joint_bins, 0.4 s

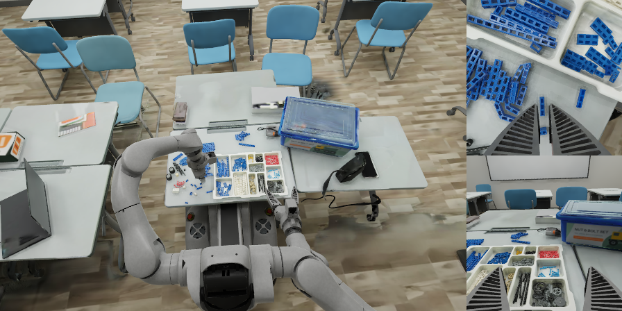R joints -167 -43 22 -164 40 -8 -35, 362 -249 158, 93 2 -37, 2 -100 -3, 119. L joints -31 20 135 -91 -91 54 -23, 496 132 36, -1 0 -100, -92 -39 1, 15. Camera -129 -33 1271, 53 -1 -85, -5 -100 -3

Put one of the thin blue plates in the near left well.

128 128 128 128 128 128 128 253 134 127 129 131 129 125 131 34
